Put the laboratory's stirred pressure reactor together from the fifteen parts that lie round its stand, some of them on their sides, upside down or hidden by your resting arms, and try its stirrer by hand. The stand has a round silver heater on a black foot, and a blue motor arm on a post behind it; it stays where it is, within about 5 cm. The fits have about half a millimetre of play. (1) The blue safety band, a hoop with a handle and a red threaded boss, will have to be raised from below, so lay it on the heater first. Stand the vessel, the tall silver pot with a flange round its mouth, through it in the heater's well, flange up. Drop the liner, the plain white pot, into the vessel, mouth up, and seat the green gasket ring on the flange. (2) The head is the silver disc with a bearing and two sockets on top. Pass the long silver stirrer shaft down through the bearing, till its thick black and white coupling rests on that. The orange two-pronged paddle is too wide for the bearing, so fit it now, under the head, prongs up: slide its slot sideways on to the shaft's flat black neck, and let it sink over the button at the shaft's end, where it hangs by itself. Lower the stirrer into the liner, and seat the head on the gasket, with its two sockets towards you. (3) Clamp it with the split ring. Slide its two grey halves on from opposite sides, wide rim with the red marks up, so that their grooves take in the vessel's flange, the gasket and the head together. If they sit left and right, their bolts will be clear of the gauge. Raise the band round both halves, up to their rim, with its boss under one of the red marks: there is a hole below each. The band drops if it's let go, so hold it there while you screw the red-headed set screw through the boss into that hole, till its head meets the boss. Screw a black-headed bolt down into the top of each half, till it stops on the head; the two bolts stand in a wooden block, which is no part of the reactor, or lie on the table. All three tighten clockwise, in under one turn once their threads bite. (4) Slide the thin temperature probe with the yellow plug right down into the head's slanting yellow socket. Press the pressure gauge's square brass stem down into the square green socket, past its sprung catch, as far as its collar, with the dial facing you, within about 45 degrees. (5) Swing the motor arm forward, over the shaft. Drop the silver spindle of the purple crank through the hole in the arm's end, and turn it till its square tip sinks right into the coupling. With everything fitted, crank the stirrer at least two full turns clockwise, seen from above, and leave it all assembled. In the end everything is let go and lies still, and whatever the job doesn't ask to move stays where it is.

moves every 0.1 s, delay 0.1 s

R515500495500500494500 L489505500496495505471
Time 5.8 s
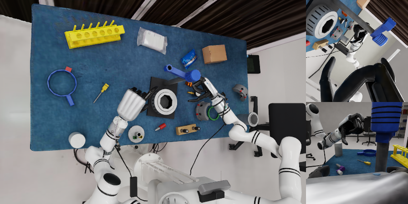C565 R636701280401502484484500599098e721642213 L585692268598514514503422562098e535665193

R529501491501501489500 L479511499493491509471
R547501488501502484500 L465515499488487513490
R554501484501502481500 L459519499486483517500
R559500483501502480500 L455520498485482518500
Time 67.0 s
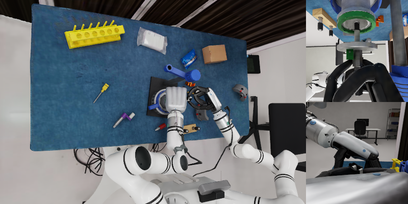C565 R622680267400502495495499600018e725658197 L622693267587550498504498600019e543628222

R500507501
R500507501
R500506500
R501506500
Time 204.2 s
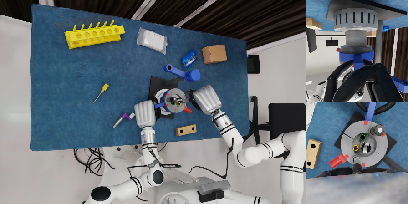C565 R633689267491600498459499591018e698630227 L603712261592522534466499594017e533668183

R498501498500518499490
R498501498499518499490
R498500499499519500490
R499500499499519500490e463510497
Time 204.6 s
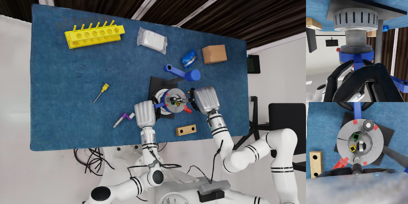C565 R632689267492600500485499599018e681634228 L603712261592522534466499594017e533668183

R499500499500519500490e465508495
R498500499500519500490
R498500499500519500490
R498501499500519501490
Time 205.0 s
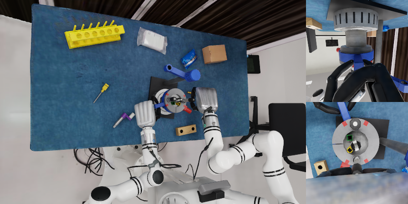C565 R633689267492600503513499599018e667635225 L603712261592522534466499594017e533668183

R498501499500519500490
R498500499499519500490
R498500499499519501490e468488488
R498500500500519501490e468487486
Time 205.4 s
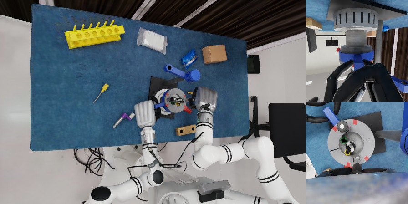C565 R633689267492600505540499592018e654634220 L603712261592522534466499594017e533668183

R498500500500517500490
R498500500500516500490
R499500500500509500490
R499501500500503501490
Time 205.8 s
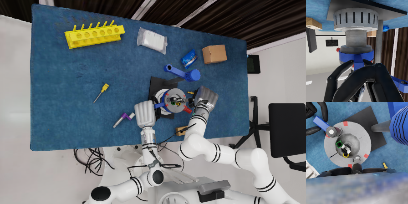C565 R632689267495600506558498582018e645631215 L603712261592522534466499594017e533668183

hold
hold
R500500500500500500490
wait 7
R500500500500494500490
R500500500500489500490
R500500500500481500490
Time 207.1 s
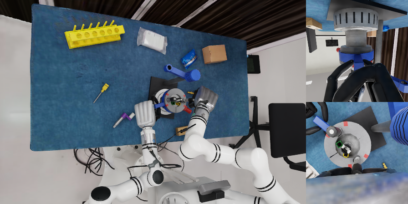C565 R632689267494600506552498586018e649632217 L603712261592522534466499594017e533668183

R500500500500476500490
R500500500500472500490e544495521
R500499500500471500490e547492519
R500499501499469500490
